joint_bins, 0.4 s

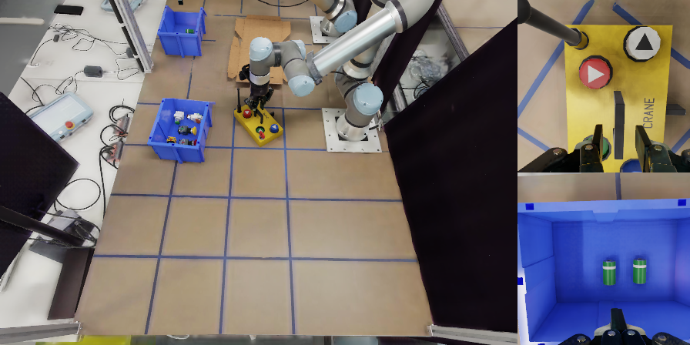R joints 91 -35 23 -79 -90 3, 835 -228 226, -1 1 -100, -3 -100 -1, 0. L joints -76 -89 -124 -57 90 68, 440 348 116, 0 0 -100, -81 -59 0, 32. Camera 465 1133 1020, -3 -46 -89, -100 -1 3

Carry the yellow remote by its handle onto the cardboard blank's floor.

128 128 128 128 128 128 0 128 123 124 138 128 128 93
